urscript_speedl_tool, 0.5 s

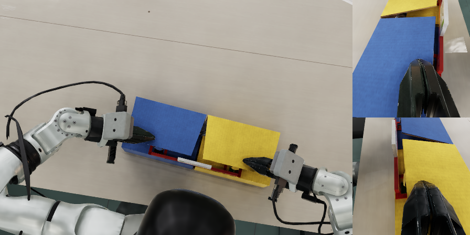R 148 821 91, -84 44 32, 36 0 93, 0. L -55 823 142, 90 43 -7, -8 1 -100, 0. Camera 922, 0 98 22, 100 0 0

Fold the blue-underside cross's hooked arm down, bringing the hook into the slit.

speedl(in_tool([-0.028, -0.012, 0.011, 0.00, 0.00, 0.00]), a=5) # right
rq_move(255) # right
speedl(in_tool([-0.028, 0.009, 0.012, 0.00, 0.00, -0.01]), a=5) # left
rq_move(255) # left
